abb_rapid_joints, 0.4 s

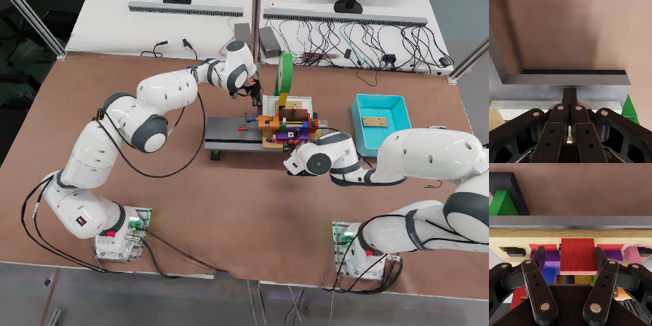R joints 24 -11 20 -155 -77 159 -66, 358 -219 170, 61 3 -79, -4 100 1, 64. L joints -39 51 -2 -66 -16 128 -124, 587 -54 142, 1 -32 -95, 100 4 -1, 1. Camera -163 -22 1113, 41 2 -91, 7 -100 1
T_ROB_R: MoveAbsJ [24.5,-11.0,19.7,-155.5,-76.9,158.6,-66.2], vmax, fine, tool0;
T_ROB_R: g_MoveTo 64.2;
T_ROB_L: MoveAbsJ [-39.1,50.7,-2.0,-66.0,-16.5,127.9,-123.8], vmax, fine, tool0;
T_ROB_L: g_MoveTo 0.6;

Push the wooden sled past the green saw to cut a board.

T_ROB_R: MoveAbsJ [24.2,-11.3,19.6,-155.7,-77.3,158.2,-66.0], vmax, fine, tool0;
T_ROB_L: MoveAbsJ [-39.8,52.3,-1.5,-62.9,-15.6,126.8,-124.7], vmax, fine, tool0;
T_ROB_L: g_MoveTo 0.2;
